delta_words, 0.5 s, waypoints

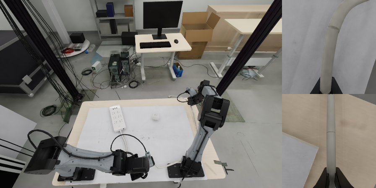R 375 753 556, -18 94 30, 91 4 41, 8. L -11 755 120, 37 92 13, 34 -1 -94, 8. Camera 803, -1 75 66, 100 1 0

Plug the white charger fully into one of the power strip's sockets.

R left 1 down 7 near 1 tipaway 0 open 37 L left 7 down 9 near 2 tipnear 1 tipleft 1 open 37
